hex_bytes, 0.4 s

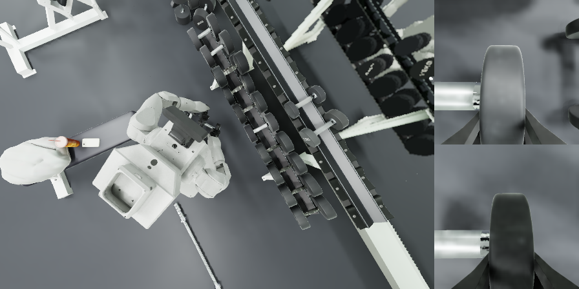R 51 1540 317, 24 86 44, 88 0 -47, 34. L -101 1537 424, -17 93 -32, -89 -1 46, 34. Base. Camera 1708, 4 99 10, 100 -4 0

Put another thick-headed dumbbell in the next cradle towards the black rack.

9F98227997E08AE82BFFF78C7A26C181B80983AFFF800800800
